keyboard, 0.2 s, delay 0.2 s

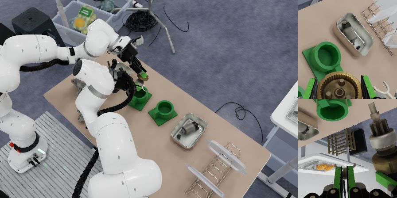R -53 1021 740, 65 72 24, -29 -6 95, 9. L -23 1040 840, 66 65 -37, 3 -52 -86, 62. Camera 1303, 0 83 55, 100 0 0

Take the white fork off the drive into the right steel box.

R> d33 f9 s26 i3 e14 j3 x9 L> f5 s1 k5 q3 j2 x40
